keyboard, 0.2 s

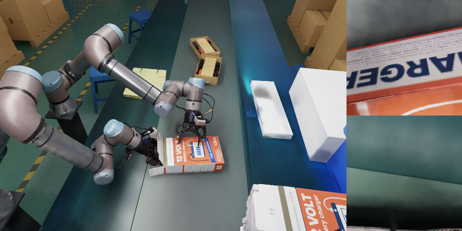R -52 940 645, 67 74 4, -6 0 100, 68. L 77 890 680, -11 77 -63, 98 0 -17, 87. Camera 961, 0 71 70, 100 0 0

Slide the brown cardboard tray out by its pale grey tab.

R> w1 x42
